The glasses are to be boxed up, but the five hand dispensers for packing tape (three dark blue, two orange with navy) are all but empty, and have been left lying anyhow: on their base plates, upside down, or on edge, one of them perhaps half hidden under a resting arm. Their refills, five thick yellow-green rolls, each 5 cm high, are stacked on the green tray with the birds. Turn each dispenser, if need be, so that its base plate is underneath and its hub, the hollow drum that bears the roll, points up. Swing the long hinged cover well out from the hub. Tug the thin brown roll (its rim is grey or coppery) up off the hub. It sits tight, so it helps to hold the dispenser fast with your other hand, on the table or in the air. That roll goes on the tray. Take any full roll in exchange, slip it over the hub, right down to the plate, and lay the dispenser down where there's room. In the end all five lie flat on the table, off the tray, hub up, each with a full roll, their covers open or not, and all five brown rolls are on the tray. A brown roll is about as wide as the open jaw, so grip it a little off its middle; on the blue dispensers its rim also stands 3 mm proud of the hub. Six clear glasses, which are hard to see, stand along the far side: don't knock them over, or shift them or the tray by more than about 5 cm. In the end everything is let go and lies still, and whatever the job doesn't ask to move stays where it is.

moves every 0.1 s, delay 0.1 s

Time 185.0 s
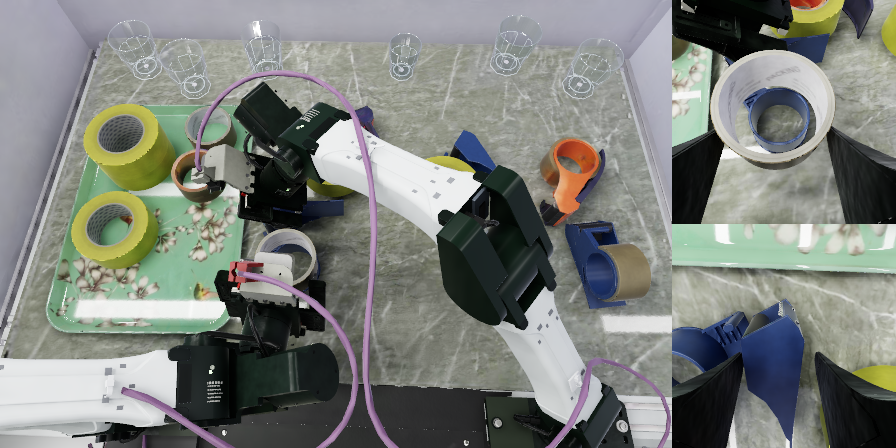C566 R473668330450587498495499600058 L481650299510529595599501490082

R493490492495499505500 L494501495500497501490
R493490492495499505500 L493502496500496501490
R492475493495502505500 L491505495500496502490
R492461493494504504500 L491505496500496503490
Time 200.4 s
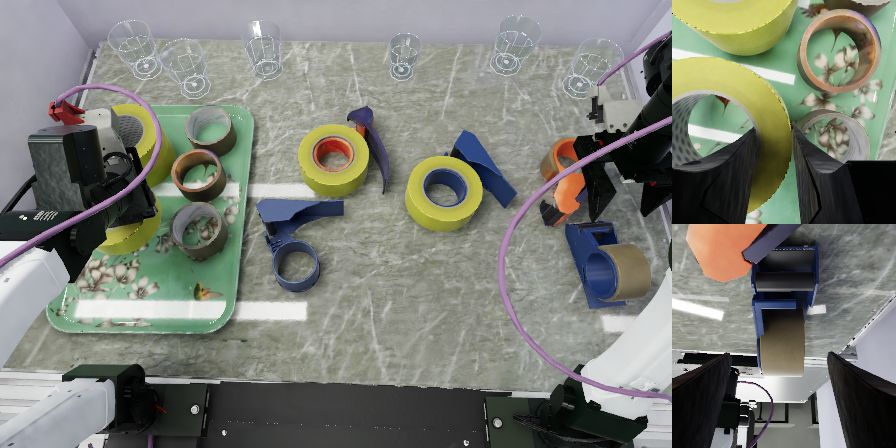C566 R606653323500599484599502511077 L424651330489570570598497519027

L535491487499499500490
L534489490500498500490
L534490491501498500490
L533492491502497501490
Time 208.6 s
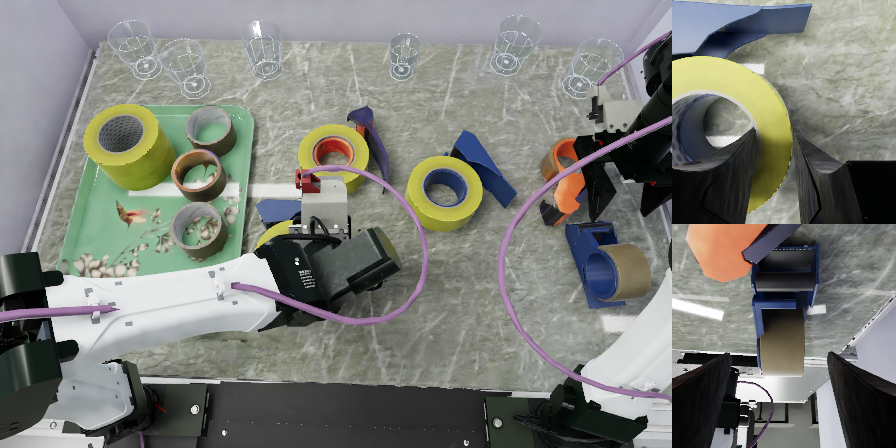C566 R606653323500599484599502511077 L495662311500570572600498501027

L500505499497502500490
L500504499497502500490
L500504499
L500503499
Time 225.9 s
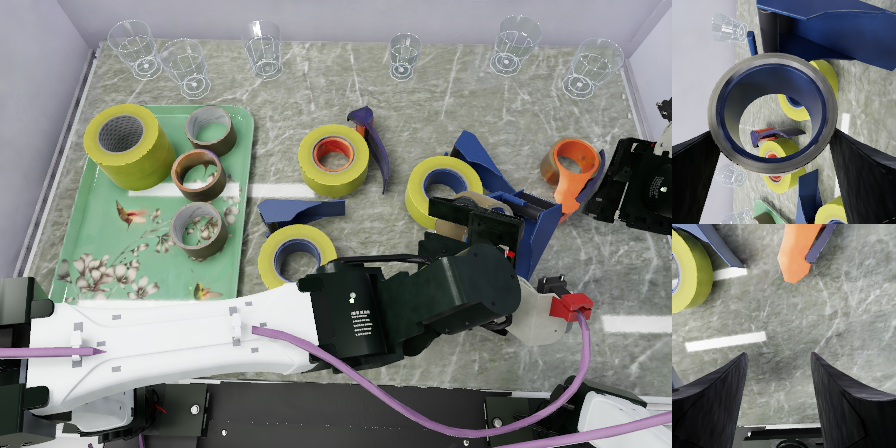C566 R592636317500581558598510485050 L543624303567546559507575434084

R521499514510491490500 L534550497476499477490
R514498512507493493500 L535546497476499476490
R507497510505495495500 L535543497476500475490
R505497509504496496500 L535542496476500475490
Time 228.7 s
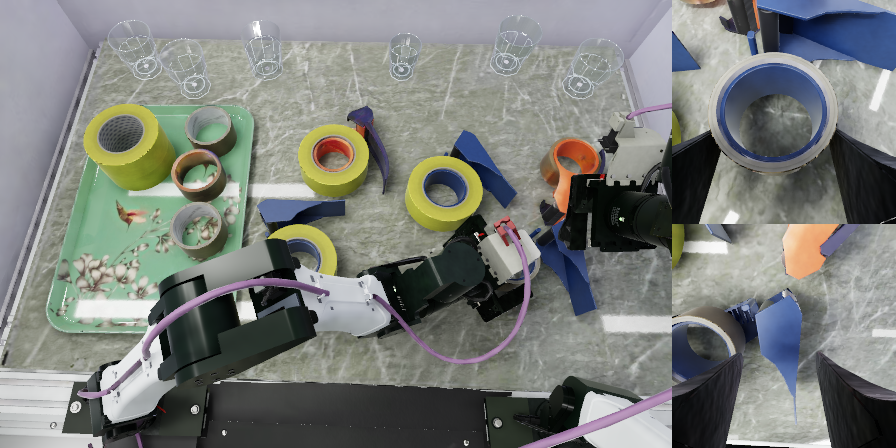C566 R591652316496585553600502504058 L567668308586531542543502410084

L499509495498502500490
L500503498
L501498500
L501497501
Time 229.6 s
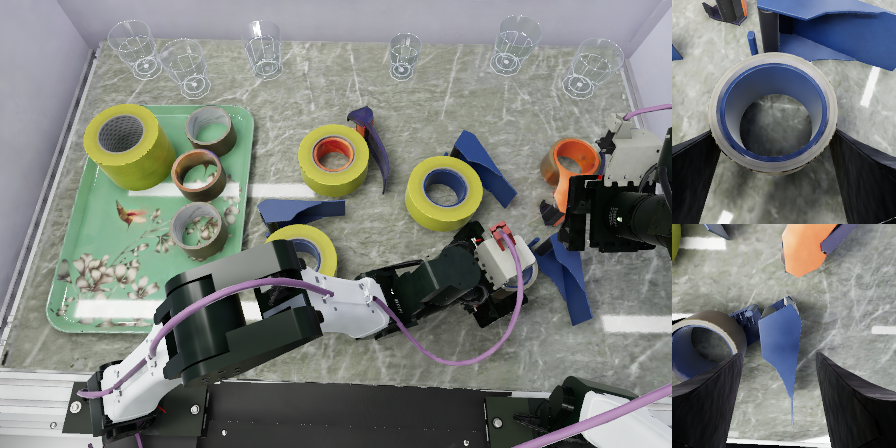C566 R591653315497586552600501504058 L567671306587532539541499409084

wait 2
R501498501
R501498501
R501498501
R501498502
R501499501
hold
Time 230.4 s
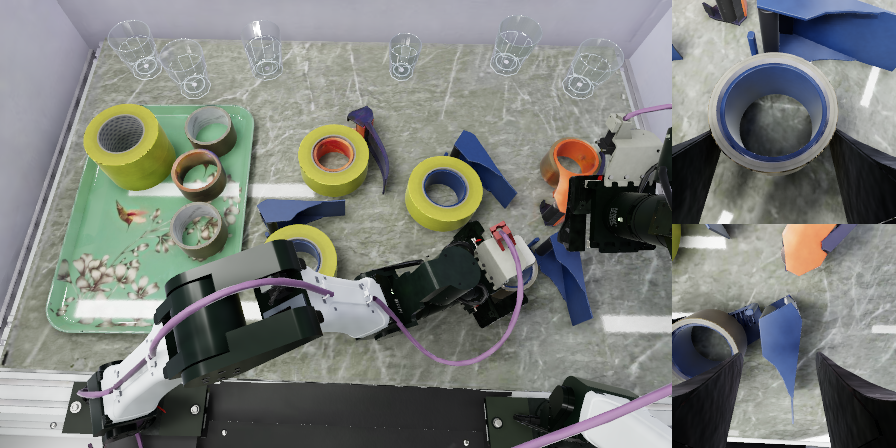C566 R591653315497586551600501504058 L567671306587532539541499409084

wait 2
R501509506503500499500 L500501500
R502519511506501498500 L500503500
R502530510506501499500 L500503500
R501542505503500499500 L500503500
R499542498499500500500 L500503500
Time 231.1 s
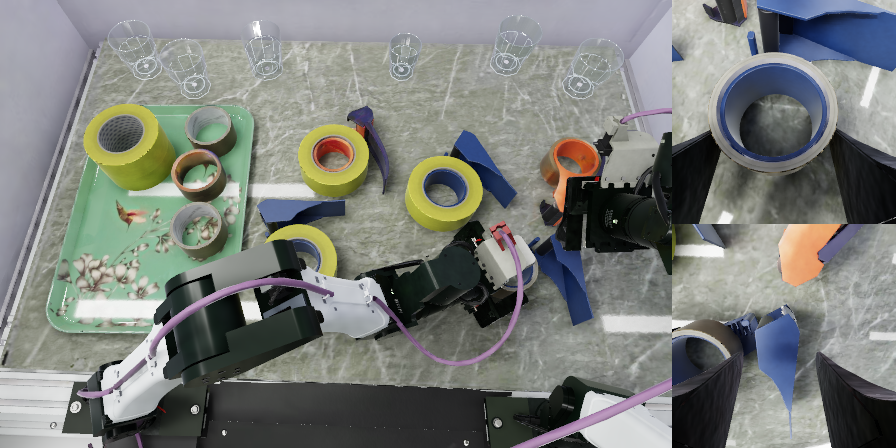C566 R591657317498584554600500504059 L567670306587531539541499409084

R498539494497500501500 L500504500
R498526495 L500504500
R498516497 L500504500
R499509499 L500504500
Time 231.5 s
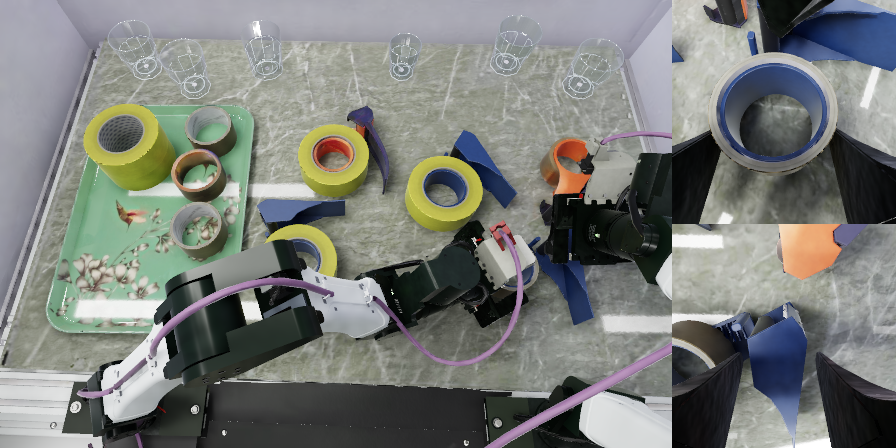C566 R591666315497586551600501504059 L567670306587531539541499409084

R499508499 L500503500
R499509498
R498509497
R498508496499500500463
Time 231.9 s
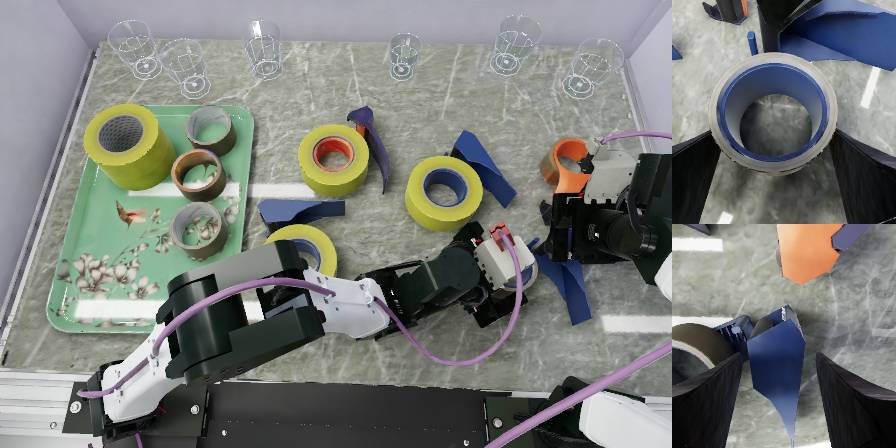C566 R591666316497585552600500504059 L567671306587531539541499409084

R499506497499500500463
R499503499500500500473
R499502499500500500481
R499502499500500500481
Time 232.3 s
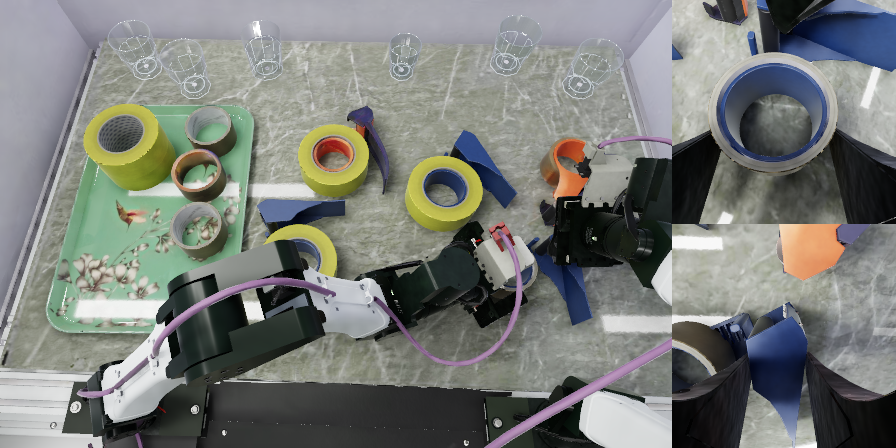C566 R591667315497585552600501504041 L567671306587531539541499409084

R499502499500500500481
R503507492496500498490
R506512485493500496490
R506512485493500496490 L504489501501501497490
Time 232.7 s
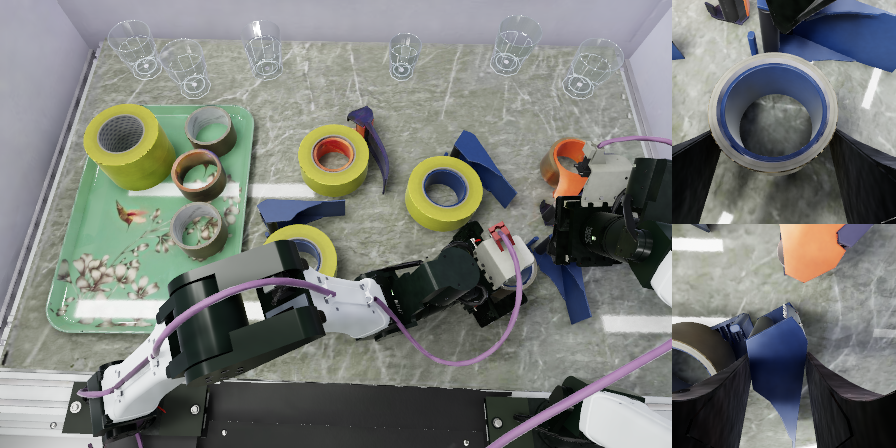C566 R591667316497585553600501504041 L567671306586531539542499409084

R506512485493501496490 L508477502503501493490
R506512485493501496490 L510467503504501490490
R506512485493501496490 L513458504505501487490
R506512485493501496490 L513451504506501487490
R506512485493501496490 L514446504506501486490
R506512485492501496490 L511444503505501488490
R506512485492501496490 L509442503504501491490
R506512485492501496490 L505440501503501494490
R506512485492501496490 L501439500502501497490
R506512485492501496490 L494437499501501498490
R509512484492501495490 L490437498501501498490
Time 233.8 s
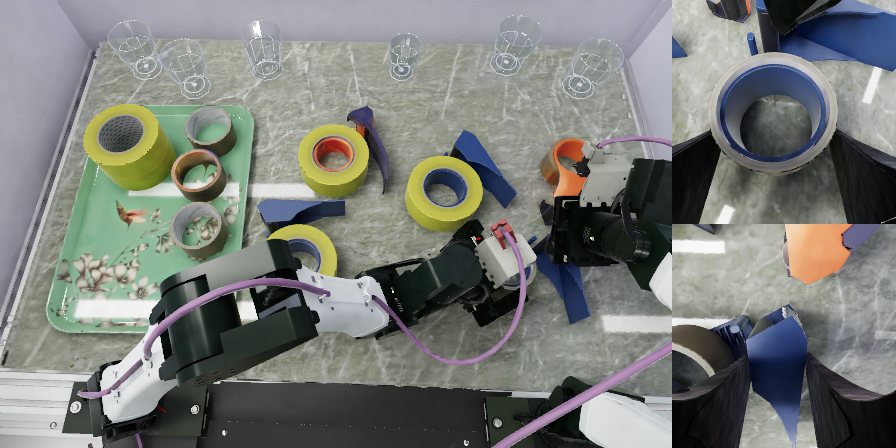C566 R590667316496584553600502504041 L566670306585534539542500409084

R511512484492501494490 L492441499501501496490
R511513483491501494490 L491451498501501497490
R510513483491501495490 L488474498
R509512483491501495490 L486492498498501505490
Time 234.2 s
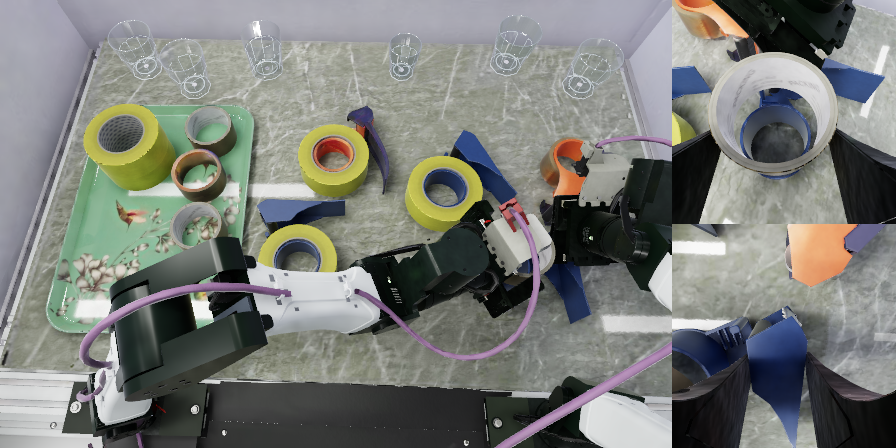C566 R590667316496584554600501505041 L566652306588527540542499409084

R509512483491501495490 L485495498498501505490
R508512483491501495490 L487492498498501504490
R508510485492501496490 L488490498
R507509488493501497490 L490491498
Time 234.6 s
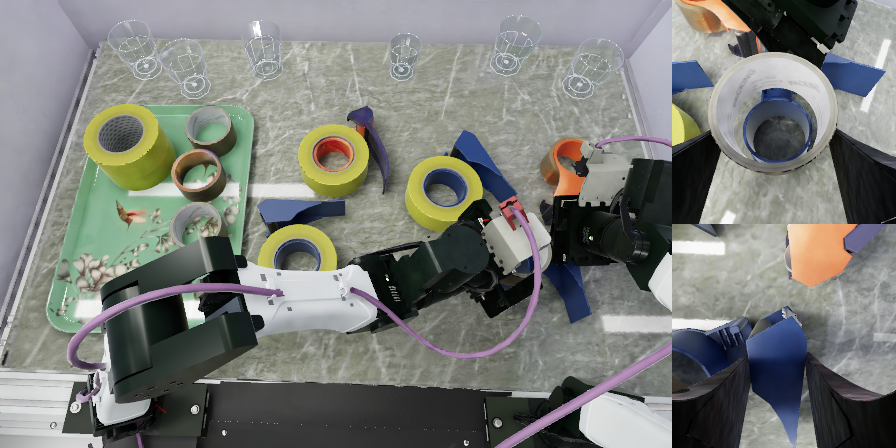C566 R590667316497584554600501505041 L565652306587530540542500409084

R506507490494501498490 L491493498
R504506492495501499490 L491494499
R504506492495501498490 L491494499
R504506492495501498490 L492493499
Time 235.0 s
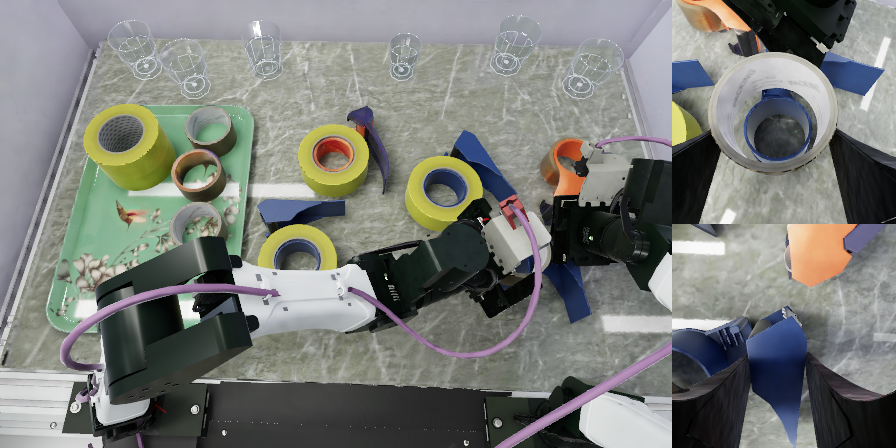C566 R590667316497584554600501505041 L564652306587531539542499409084

R504506491495501498490 L495496499
R505506491495501498490 L498500499
R505506491495501498490 L499505499
R505506492495501499490 L499506499
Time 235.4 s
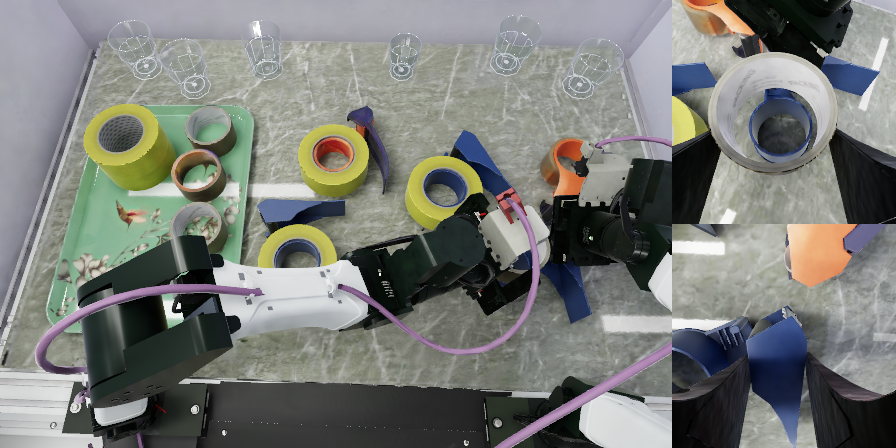C566 R590667316497584554600501505041 L562649306587531539541499409084

R504506492495501499490 L500505500
R504506492495501499490 L501503500
R503505492495501499490 L501502500
R503506492495501499490
R504505492495501499490
R504505492495501499490 L501502501
R503505492495501499490
R503505492495501499490
R503505492495501499490
R504505492495501499490
R503505492495501499490
R503505492495501499490
R503505492495501499490
R503505492495501499490
R504505492495501499490
R503505492495501499490
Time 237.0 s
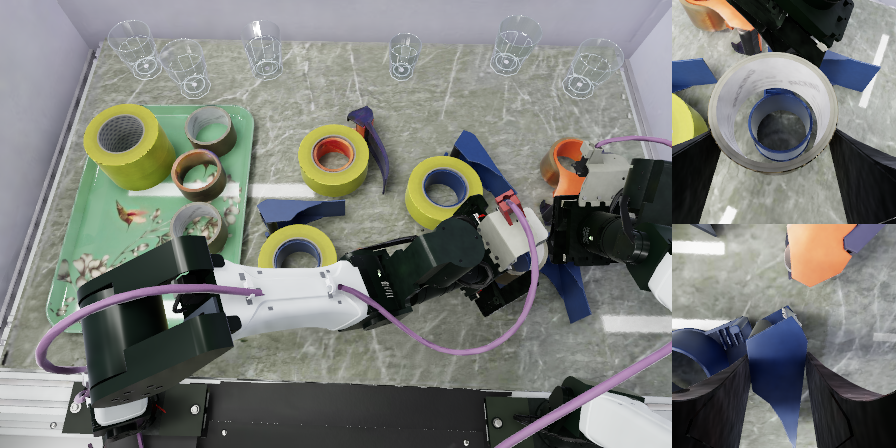C566 R590667316497584554600501505041 L562650306587532539541499409084

R503505492495501499490
R503505492495501499490
R503505492495501499490
R503505492495501499490
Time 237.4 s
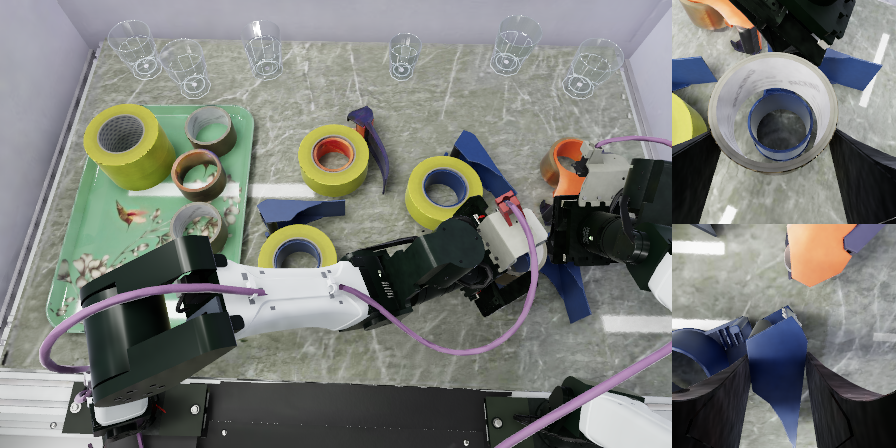C566 R590667316497584554600501505041 L562650306586532539541499409084

R500499499499500501518 L487496500500499499490
R496493506503500504518 L474495500500497499490
R496493506503500504517 L460494501500495500490
R496490507504500503500 L453485504501494499490
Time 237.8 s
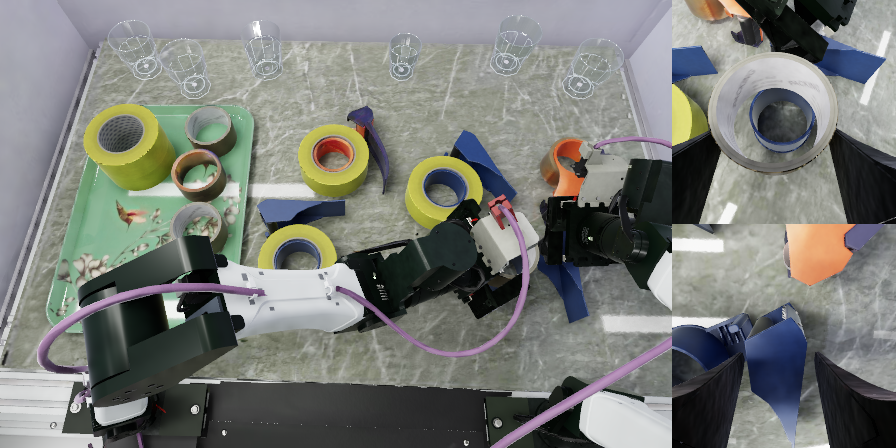C566 R590668316497585553600501505057 L558654305585535539542500409084

R497490507504500503500 L454470507502493495490
R497490507504500503500 L455467509503493493490
R497477507503498503500 L454472509503492494490
R497463507503497502500 L453479508502492496490
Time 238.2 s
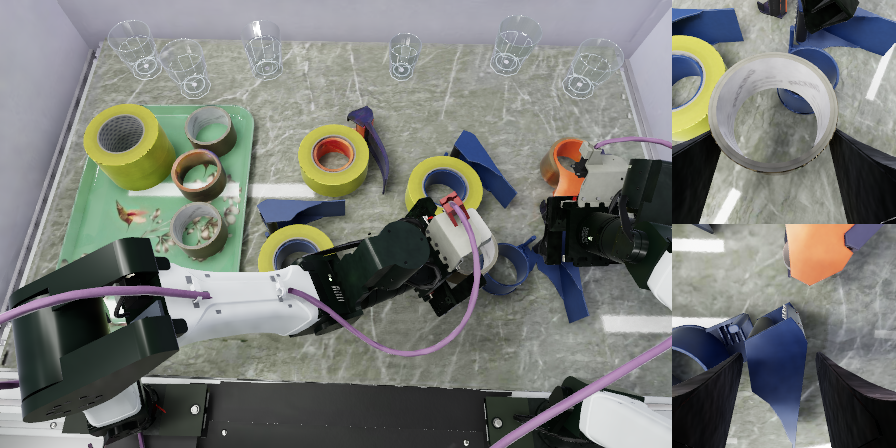C566 R590668316497585553600501504059 L544652307583535543546500411084

R498453516501495502500 L453483507502492497490
R500447526501493500500 L453484507501492497490
R500458534499491500500 L452484507501492497490
R500475536495490500500 L452486507501492497490
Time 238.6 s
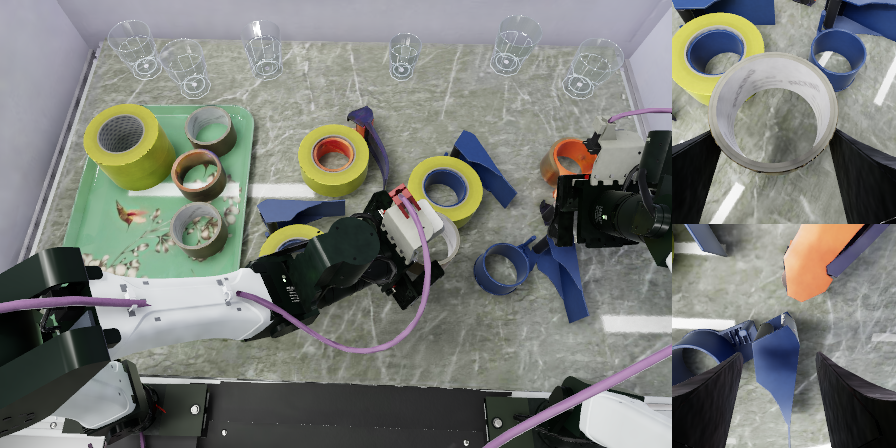C566 R591657322496584554600501506059 L530650309580534549552500415084

R499488536493489500480 L452488506501492497490
R499490538494489500480 L452491505501493498490
R499486542497488500485 L452493504501493498490
R498484544498487500500 L452495503500494499490
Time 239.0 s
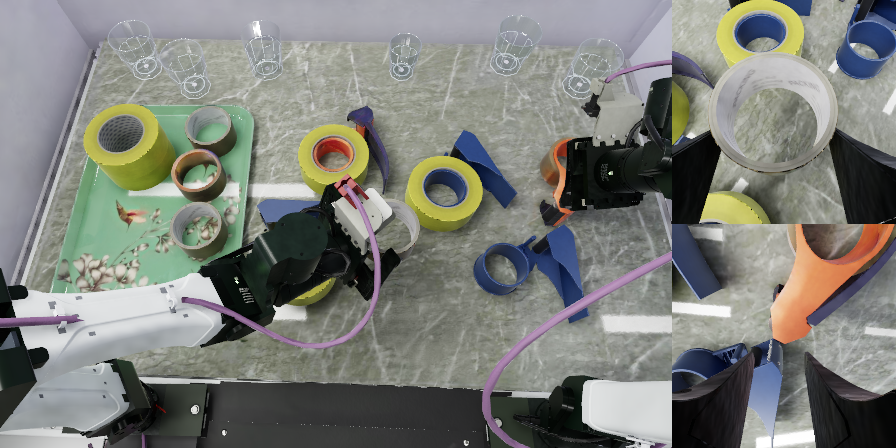C566 R594656333494589546599501512039 L515647313576532557560500420084

R498485544498487500500 L453497502500495499490
R497486543497487500500 L454499500499496500490
R496489539497488500500 L453503499499496501490
R496490537496488500500 L453506497498497502490
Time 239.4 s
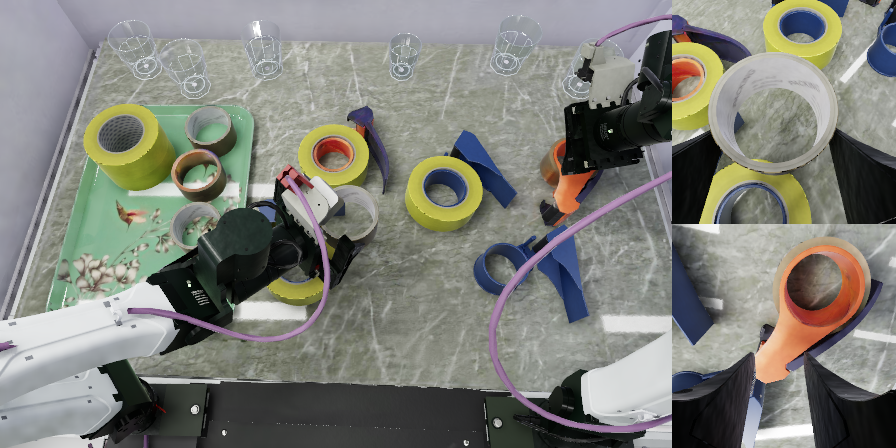C566 R596655347492590542598500520039 L501644317572528564567499425084

R495496525497490500500 L454507497497497502490
R494501516498491501500 L455509496497497502490
R493500504499493501500 L455510496496498503490
R493495502500494502500 L455512494496498503490
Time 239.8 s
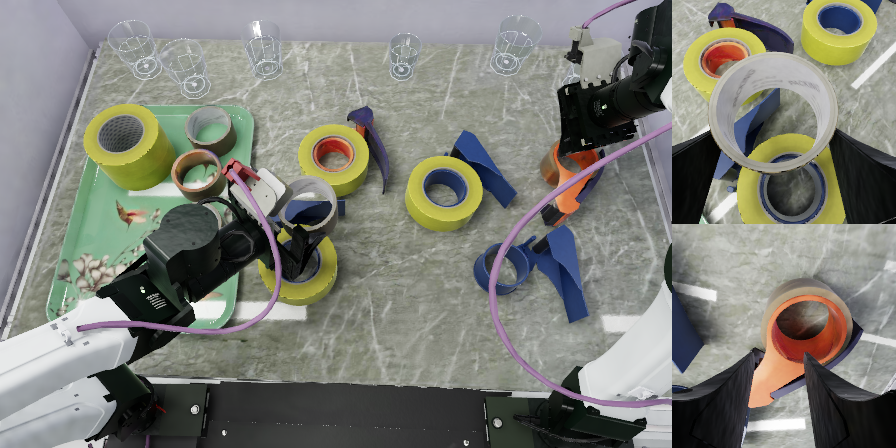C566 R597657355491592538597499526039 L486643320567527570572499431084

R493491503501495502500 L456513494495498503490
R492490503501496502500 L458514493495499502490
R492490503501496502500 L459515492495500502490
R492490504502496502500 L459516492494500502490
